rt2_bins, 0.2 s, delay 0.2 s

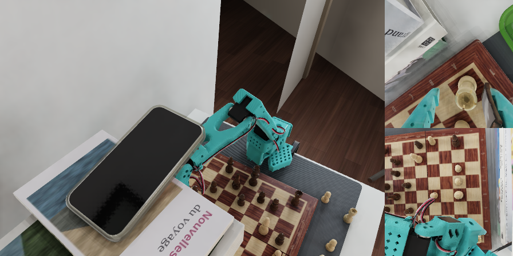R 310 -99 60, 52 -14 -84, -54 -82 -19, 25. Camera 467 126 577, -57 -41 -71, -58 81 0

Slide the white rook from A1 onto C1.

0 128 128 128 128 128 127 194
